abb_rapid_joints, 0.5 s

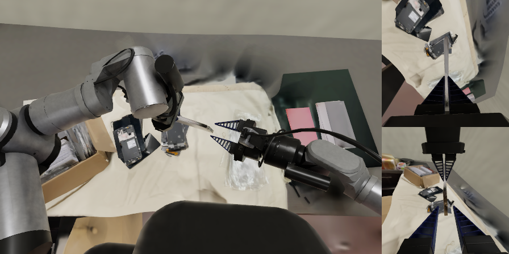R joints -36 -71 57 -111 18 -18 -30, 373 -52 206, 33 91 -26, 94 -29 20, 38. L joints -75 48 -51 -104 76 90 -52, 405 68 224, 18 -11 -98, 94 -29 20, 9. Camera 146 8 871, 33 2 -94, 6 -100 0
T_ROB_R: MoveAbsJ [-35.5,-71.2,56.9,-111.3,17.6,-17.9,-30.2], vmax, fine, tool0;
T_ROB_R: g_MoveTo 38.0;
T_ROB_L: MoveAbsJ [-74.9,48.5,-50.9,-104.1,75.6,90.3,-51.8], vmax, fine, tool0;
T_ROB_L: g_MoveTo 9.0;

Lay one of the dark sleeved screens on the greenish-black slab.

T_ROB_R: MoveAbsJ [-38.7,-68.6,59.6,-110.1,18.5,-15.6,-29.1], vmax, fine, tool0;
T_ROB_L: MoveAbsJ [-77.9,47.4,-53.6,-104.1,76.6,89.5,-54.5], vmax, fine, tool0;
T_ROB_L: g_MoveTo 0.0;
